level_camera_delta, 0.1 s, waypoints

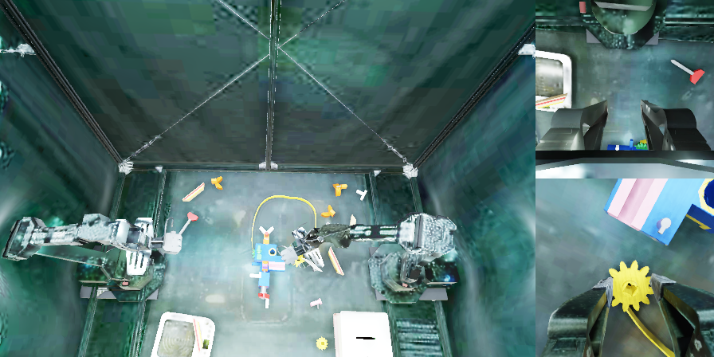R 136 1191 271, -31 94 -16, -46 0 89, 32. L -316 954 230, 8 100 1, -1 -1 100, 33. Camera 1231, 2 90 44, 100 -2 0

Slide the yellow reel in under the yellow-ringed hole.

R501502499500500500499 L500500500500499500501
